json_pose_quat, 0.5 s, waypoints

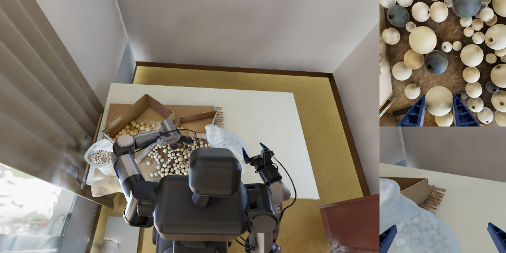R 334 -305 236, 92 29 -28, 31 -95 2, 101. L 427 138 48, 18 -7 -98, -98 7 -19, 28. Camera -102 42 1315, 46 0 -89, 2 -100 1
{"right": {"position": [0.334, -0.305, 0.236], "rotation": [0.086, -0.790, -0.129, -0.593], "gripper": 0.101}, "left": {"position": [0.427, 0.138, 0.048], "rotation": [0.042, -0.675, 0.732, -0.089], "gripper": 0.028}}

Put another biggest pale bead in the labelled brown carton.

{"left": {"position": [0.458, 0.203, 0.209], "rotation": [0.031, -0.777, 0.610, -0.154], "gripper": 0.022}}
